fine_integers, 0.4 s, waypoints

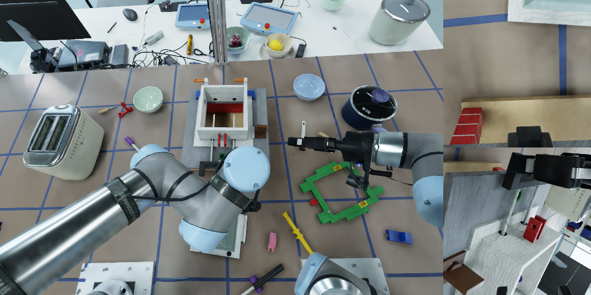R 420 -200 286, 34 83 -44, -29 54 79, 38. L 374 -58 175, 28 -2 -96, 6 100 0, 18. Camera 182 -28 795, 41 4 -91, -2 -100 -6
42033,-20020,28617,-1215,23354,13170,3831,37373,-5765,17513,911,28606,-129,1780

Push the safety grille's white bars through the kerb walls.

42031,-20020,28613,-1208,23349,13180,3785,42543,-6003,17458,933,28603,-152,0
